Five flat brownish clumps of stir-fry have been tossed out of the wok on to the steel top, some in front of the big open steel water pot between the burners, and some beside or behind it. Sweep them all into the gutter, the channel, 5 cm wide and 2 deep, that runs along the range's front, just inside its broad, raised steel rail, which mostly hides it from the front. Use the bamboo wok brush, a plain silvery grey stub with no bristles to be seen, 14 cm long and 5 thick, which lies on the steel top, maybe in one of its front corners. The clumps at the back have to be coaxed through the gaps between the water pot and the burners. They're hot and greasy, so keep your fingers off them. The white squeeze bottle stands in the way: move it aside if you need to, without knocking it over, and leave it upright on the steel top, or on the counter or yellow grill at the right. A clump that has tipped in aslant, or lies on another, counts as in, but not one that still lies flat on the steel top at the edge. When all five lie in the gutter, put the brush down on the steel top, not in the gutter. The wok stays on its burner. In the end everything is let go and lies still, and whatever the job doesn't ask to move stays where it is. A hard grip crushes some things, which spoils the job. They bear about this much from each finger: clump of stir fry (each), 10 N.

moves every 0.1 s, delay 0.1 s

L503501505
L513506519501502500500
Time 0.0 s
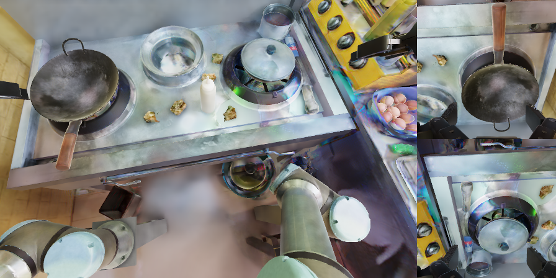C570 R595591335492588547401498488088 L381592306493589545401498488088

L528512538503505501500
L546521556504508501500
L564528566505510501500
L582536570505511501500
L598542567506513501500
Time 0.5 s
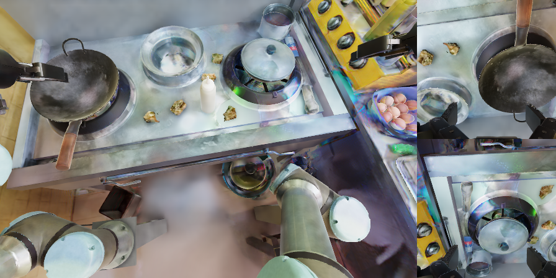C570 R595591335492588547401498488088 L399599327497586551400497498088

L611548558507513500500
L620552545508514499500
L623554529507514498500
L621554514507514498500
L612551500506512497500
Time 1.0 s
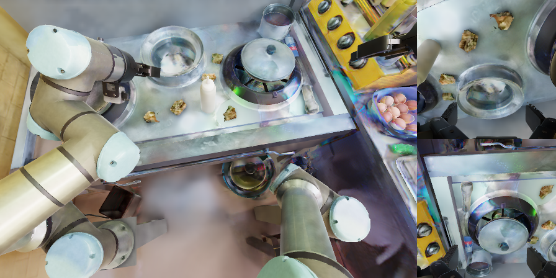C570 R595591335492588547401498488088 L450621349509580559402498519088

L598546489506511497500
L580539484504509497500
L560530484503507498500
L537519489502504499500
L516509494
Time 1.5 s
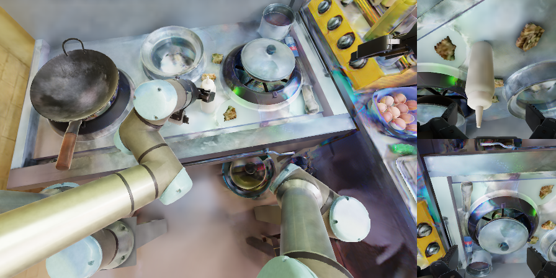C570 R595591335492588547401498488088 L488638344522575563406500533088

L503503498
hold
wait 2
L501505504
L503510508
L504513511
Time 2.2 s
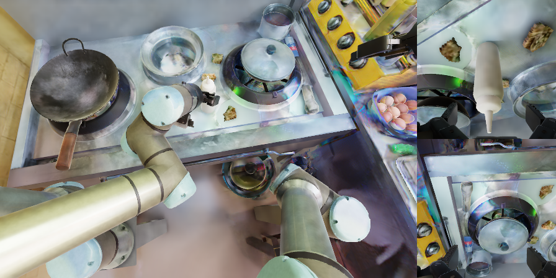C570 R595591335492588547401498488088 L490641344522574563406500534088

L504512511
L504511511
L504512511
L505512511
L504513511
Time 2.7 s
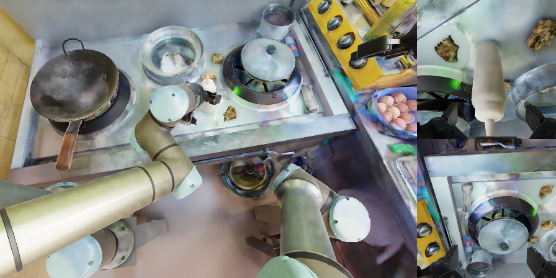C570 R595591335492588547401498488088 L492646348522574563406500534088

L503510509
L503510509
L504510510
L505512511
L504512511
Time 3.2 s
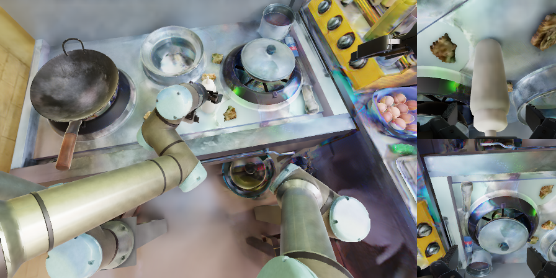C570 R595591335492588547401498488088 L494651352522574563406500534088

L504512511
L503510510
L504510510
L503511510
L504512510
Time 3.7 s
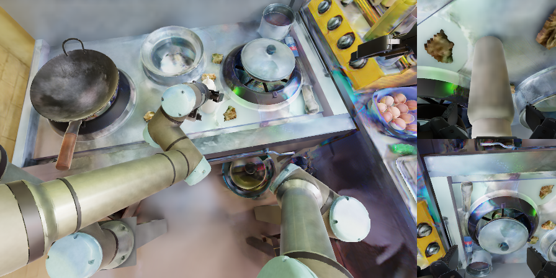C570 R595591335492588547401498488088 L495656357522574563406500534088

L502508507
L502503504500500500460
L500500502500500500460
L500500501500500500460
L500500500500500500460
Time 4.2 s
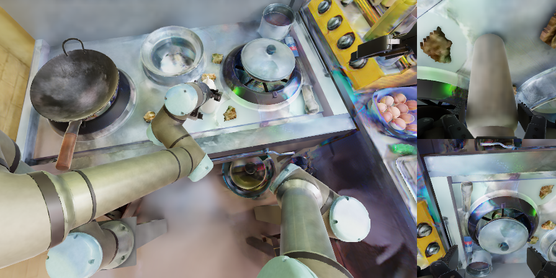C570 R595591335492588547401498488088 L496659359522574563406500534067

L500500500500500500460
L500500500500500500460
L500500500500500500460
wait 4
L500494500
L500488500
L500483500
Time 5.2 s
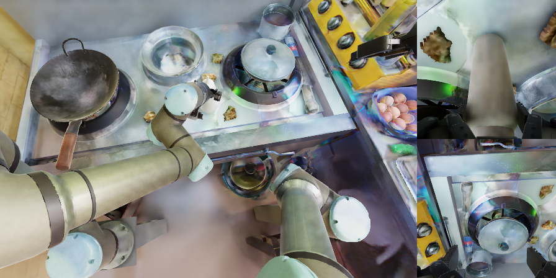C570 R595591335492588547401498488088 L496658359522574563406499534064

L501482501
L501482501
L501481501
L500480500
L500482500
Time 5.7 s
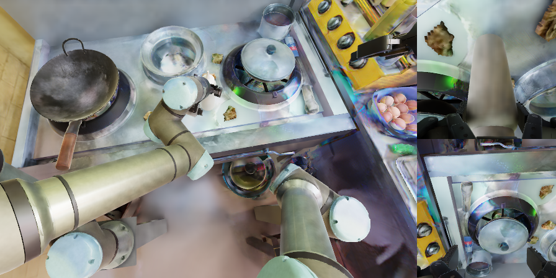C570 R595591335492588547401498488088 L496652359522575563406499534064

L500488500
L501493501
L501497501
L501497501
L500498500
L500498500
L500498500
hold
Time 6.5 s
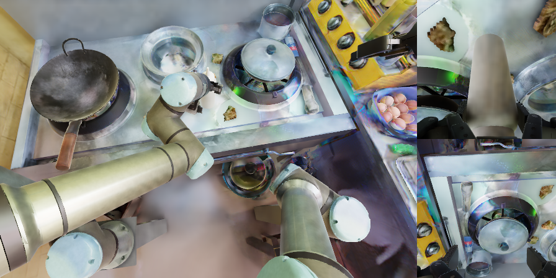C570 R595591335492588547401498488088 L496648359522574563406499534064

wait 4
L487499504
L454496512498500500490
L415492518
L390489517
L395489510
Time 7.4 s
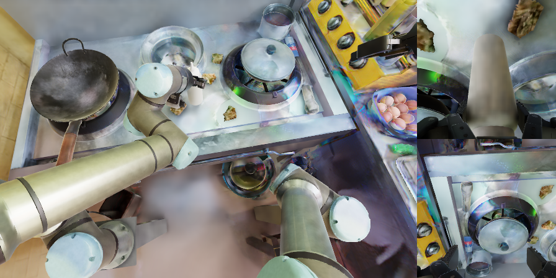C570 R595591335492588547401498488088 L477646363522575562406500534064

L424492503
L465496500
L491500499
hold
hold
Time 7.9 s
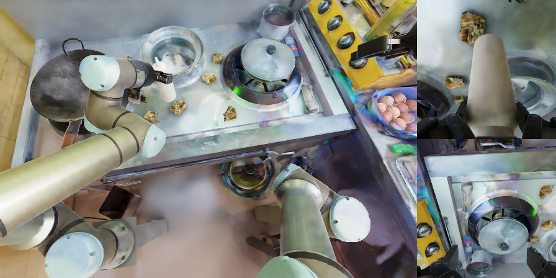C570 R595591335492588547401498488088 L453643365522575562406500534064

hold
L492502508
L470507527
L439513551
L415518562
L409518557501500500490
L431514538
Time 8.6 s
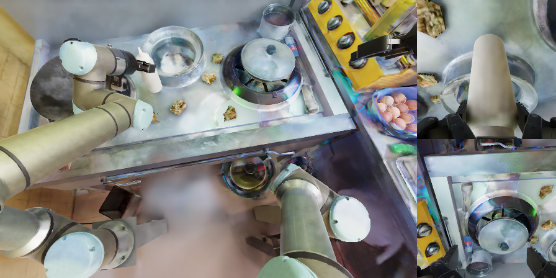C570 R595591335492588547401498488088 L431648381522575562406500534064

L465508518
L491503505
hold
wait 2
L500505501
L500510501
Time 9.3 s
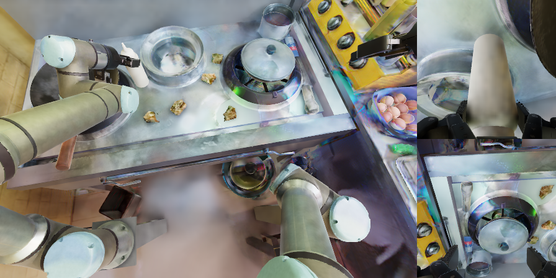C570 R595591335492588547401498488088 L418650389523575563406500534064

L500513500
L500512499
L500511499
L500510499
L500510499
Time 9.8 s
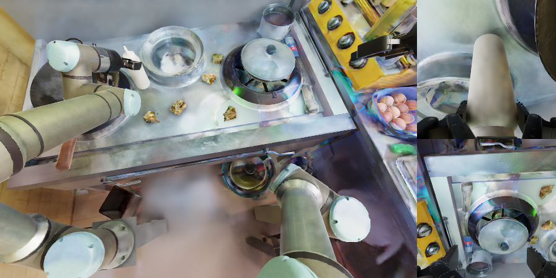C570 R595591335492588547401498488088 L418655389523574563406500534064

L500509499
L500508500
L500508499
L500507499
L500505499
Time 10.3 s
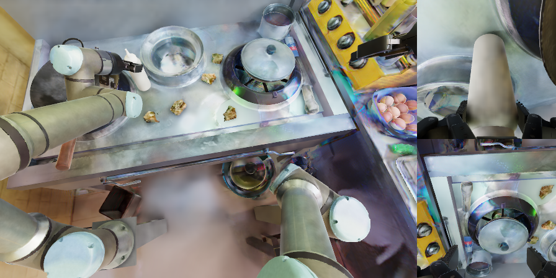C570 R595591335492588547401498488088 L418658389523574563406500534064

L500503500500500500525
L500502499500500500525
L500502499500500500525
L500502499500500500518
L500501499500500500505
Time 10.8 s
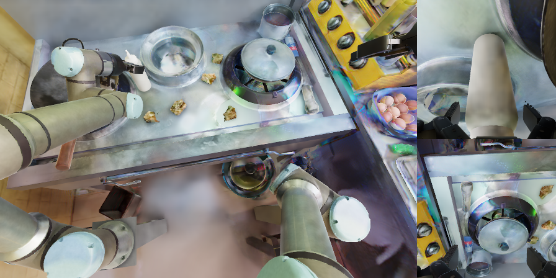C570 R595591335492588547401498488088 L418659389523574563406500534086

hold
hold
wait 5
L499495498
L499489496
L498485495
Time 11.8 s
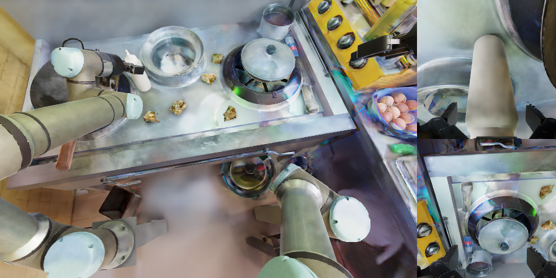C570 R595591335492588547401498488088 L418658388523574563406500534088

L499490497
L499496499
hold
hold
L497493498
L491477494
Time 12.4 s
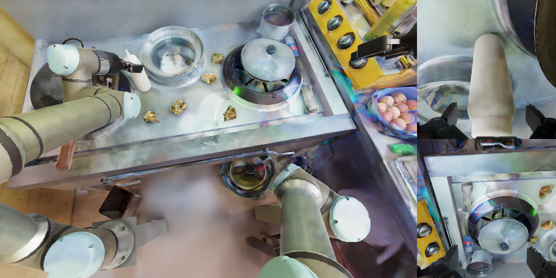C570 R595591335492588547401498488088 L417655387523574563406500534088

L482453487
L473430478
L466413467
L463405453
L463404441
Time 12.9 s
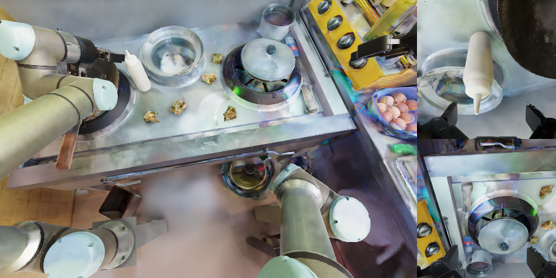C570 R595591335492588547401498488088 L407630378523575563406500534088

L465408432
L470418429
L476432432
L483449444
L490469463
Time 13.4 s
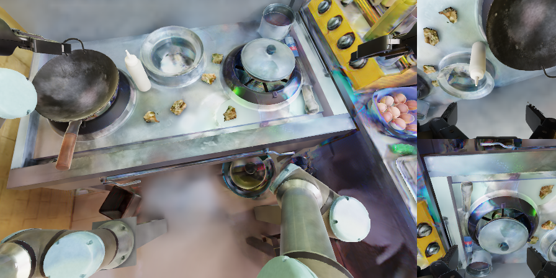C570 R595591335492588547401498488088 L393594348523574563406500534088

L496485483
L499496496
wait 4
R502503502499500500500
R508511508496501501500
R517523518492502502500
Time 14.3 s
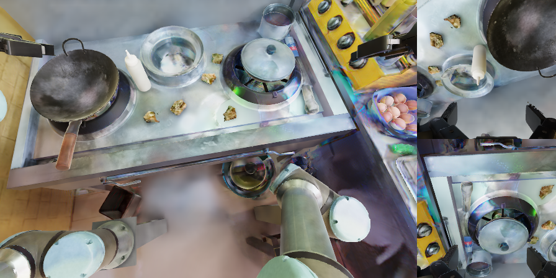C570 R595592335492588546401498488088 L392588341523574563406500534088

R524537528488503503500
R528550535485504502500
R529563539482505502500
R528574541480505501500
R525584540478504500500
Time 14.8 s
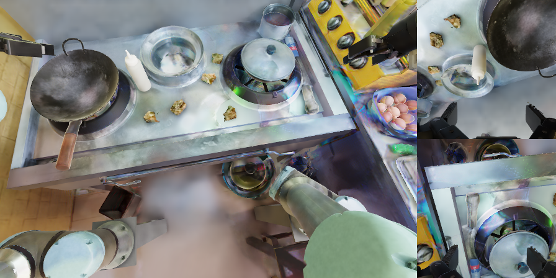C570 R606612349491596527400493495088 L392588341523574563406500534088

R520592537478503498500
R515595532479503497500
R510593526481503496500
R506586520483502496500
R502575514486501496500
